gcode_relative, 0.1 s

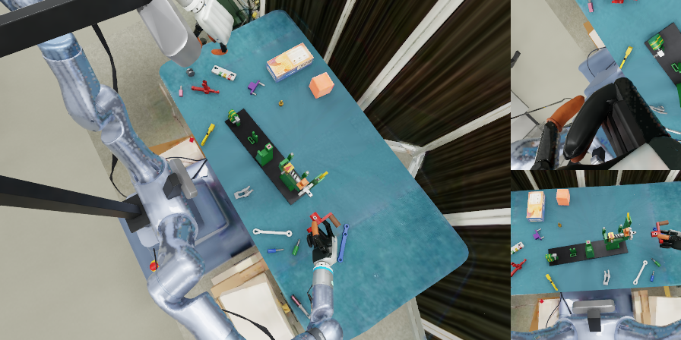R 383 -293 218, 42 82 39, 67 1 -74, 24, tips -36 94 113, -58 115 139, -43 77 79, -57 76 66, -73 78 56. L 334 306 402, -52 0 -86, 70 -57 -43, 29, tips 13 94 120, 35 124 141, 30 83 80, 44 81 69, 59 84 56. Camera 197 -224 1051, 12 20 -97, 87 -50 0

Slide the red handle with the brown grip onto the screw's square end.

T1 G91 G1 X8.7 Y2.6 Z-9.6 A0.8 B-1.3 C0.9 S0.0
T2 G91 G1 X0.0 Y0.0 Z0.0 A0.0 B0.0 C0.0 S32.8
